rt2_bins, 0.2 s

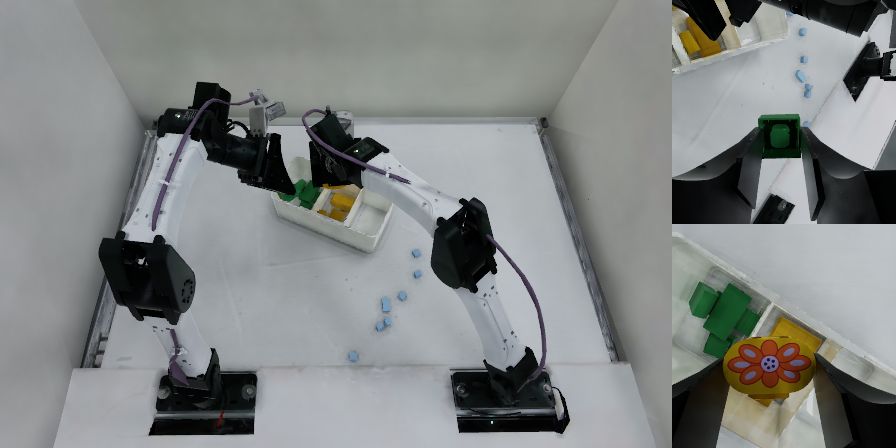R 465 38 131, 66 11 -74, 13 -99 -4, 63. L 339 136 265, 14 -79 -60, -54 -57 62, 31. Camera -173 42 969, 52 -1 -86, -1 -100 0

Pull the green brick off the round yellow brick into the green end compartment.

0 130 128 118 128 127 128 195 128 128 128 128 128 128 255
